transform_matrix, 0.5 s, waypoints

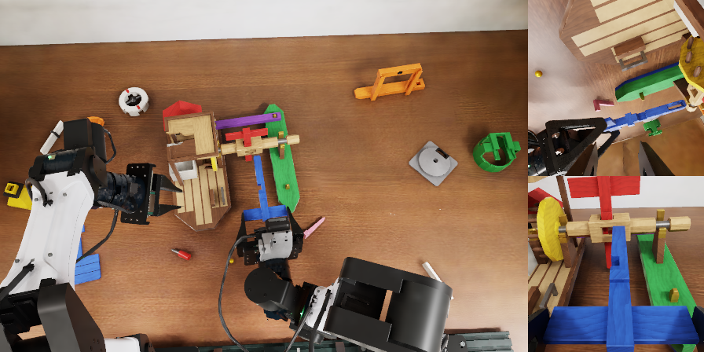R 266 15 93, 97 10 -21, 10 -99 -3, 84. L 287 180 153, 13 -63 -76, 96 -12 26, 26. Camera 19 32 914, 37 -2 -93, -4 -100 0
right matrix: 0.216 0.100 0.971 0.266 -0.010 -0.995 0.104 0.015 0.976 -0.032 -0.214 0.093; gripper: 0.084
left matrix: 0.256 0.958 0.131 0.287 0.766 -0.119 -0.631 0.180 -0.589 0.262 -0.764 0.153; gripper: 0.026

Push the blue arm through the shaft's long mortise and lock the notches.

right matrix: 0.230 0.120 0.966 0.266 0.032 -0.993 0.115 0.020 0.973 0.004 -0.233 0.083; gripper: 0.043
left matrix: 0.212 0.973 0.089 0.279 0.760 -0.107 -0.642 0.178 -0.615 0.204 -0.762 0.140; gripper: 0.027
